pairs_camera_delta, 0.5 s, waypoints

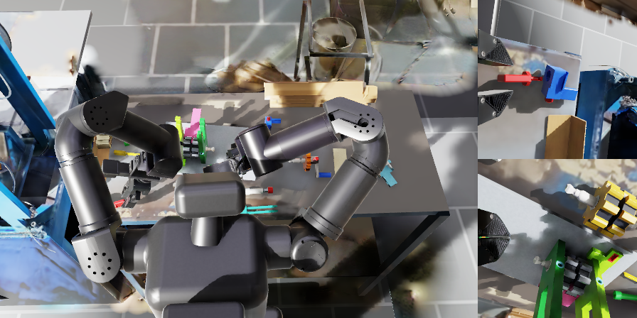R -26 -1 1359, -24 -2 97, -34 -93 -11, 0. L -374 137 1371, -50 51 70, -15 -84 51, 31. Camera 1276, 0 -52 -85

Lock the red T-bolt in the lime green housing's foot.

R: position x=-1 y=-1 z=+0 rotation rx=-0.4 ry=+0.0 rz=+0.5 | L: position x=-1 y=+1 z=+1 rotation rx=-0.2 ry=+0.0 rz=-0.8 grip=-31
